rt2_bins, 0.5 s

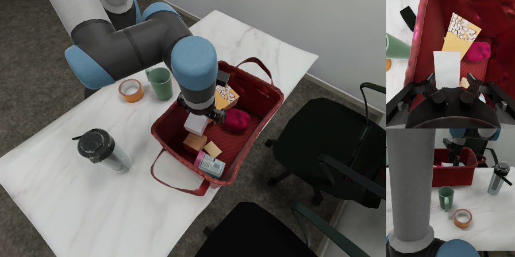R 595 11 124, -9 23 -97, 96 28 -2, 85. Camera 770 -222 603, -31 33 -89, 74 67 -1

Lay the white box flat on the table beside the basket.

0 128 128 127 128 128 128 105
